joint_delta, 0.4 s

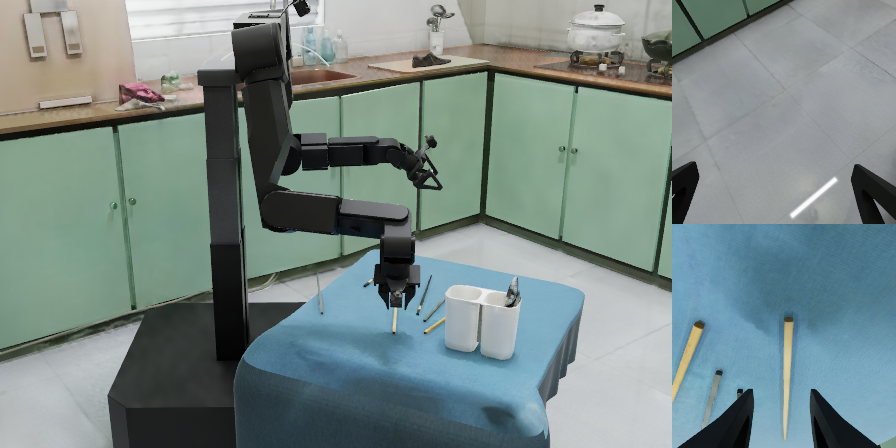R joints -10 23 -6 -73 -54 -84 73, 426 -401 67, 4 25 -97, -99 11 -1, 35. L joints 6 -8 0 86 0 0 -36, 604 268 160, 82 9 -56, 0 -99 -15, 99. Torso joints 115. Base. Camera 259 -2027 856, 2 94 -34, 100 -2 0

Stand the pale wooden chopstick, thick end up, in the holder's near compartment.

R503500497501498501500501
